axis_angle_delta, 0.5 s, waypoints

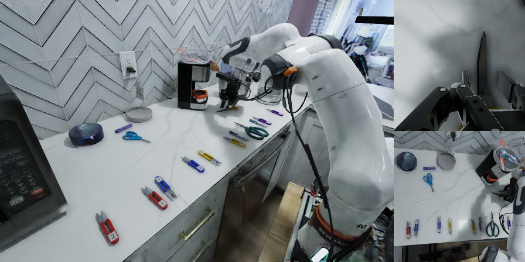R 587 -395 18, 11 32 -94, 93 -38 -2, 42. Camera 152 512 478, 48 -70 -53, -81 -59 5

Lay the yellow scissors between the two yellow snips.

position: 0.1 -0.2 -0.2; rotation: -0.54 -0.84 0.09 0.7; gripper: 0.0
